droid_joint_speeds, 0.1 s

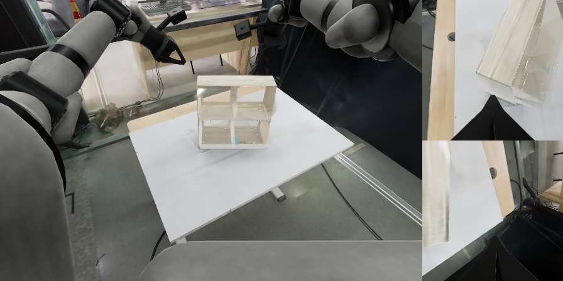R joints -81 -9 -3 -6 -67 -9 -51, 752 -107 339, 55 10 -83, 82 15 55, 0. L joints -55 29 -24 -70 9 32 -72, 684 148 326, 28 -65 -71, -92 -39 -1, 0. Torso joints 578. Base. Camera 63 60 618, 69 0 -72, 0 -100 0

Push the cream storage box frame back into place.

[0.00, 0.00, 0.00, 0.00, 0.00, 0.00, 0.00, 0.56, 0.00, 0.00, 0.00, 0.00, 0.00, 0.00, 0.00, 0.56, 0.000, 0.000, 0.000, 0.00]
